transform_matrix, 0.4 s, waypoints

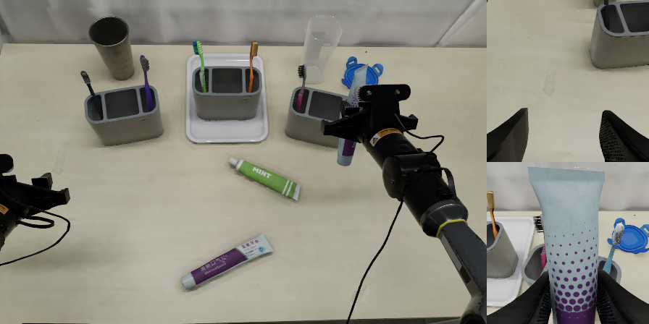R 423 -233 236, 83 13 -54, 13 -99 -5, 31. L 269 332 196, 72 8 -69, 11 -99 0, 50. Camera 0 -8 879, 43 -3 -90, 2 -100 5
right matrix: 0.539 0.126 0.833 0.423 0.024 -0.991 0.134 -0.233 0.842 -0.052 -0.537 0.236; gripper: 0.031
left matrix: 0.691 0.107 0.715 0.269 0.076 -0.994 0.075 0.332 0.719 0.002 -0.695 0.196; gripper: 0.050

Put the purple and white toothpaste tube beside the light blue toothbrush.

right matrix: 0.216 0.145 0.966 0.492 -0.030 -0.987 0.155 -0.222 0.976 -0.062 -0.208 0.275; gripper: 0.000
left matrix: 0.698 0.104 0.708 0.269 0.073 -0.995 0.074 0.332 0.712 0.000 -0.702 0.194
